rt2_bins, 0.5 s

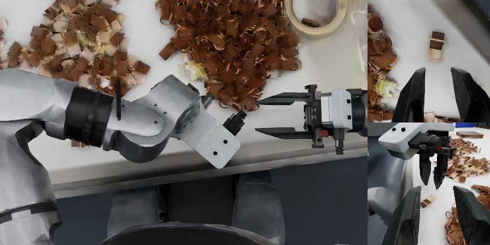R 188 -99 102, 1 100 -3, 100 -1 -1, 32. L 183 7 46, -4 -9 -100, -76 65 -3, 25. Camera 133 -6 715, 8 3 -100, -1 -100 -3

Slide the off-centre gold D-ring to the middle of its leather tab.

0 128 128 128 128 128 128 152 128 124 119 145 121 102 174
